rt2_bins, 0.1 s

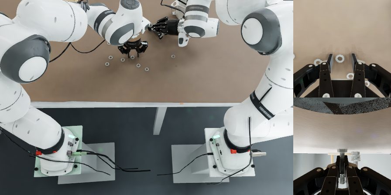R 558 -33 25, 33 85 -42, -93 36 -1, 10. L 398 53 16, 0 0 -100, 8 -100 0, 42. Camera -219 6 985, 37 -2 -93, 0 -100 2

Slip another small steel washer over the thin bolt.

0 128 128 128 128 128 128 255 128 128 128 128 128 128 132
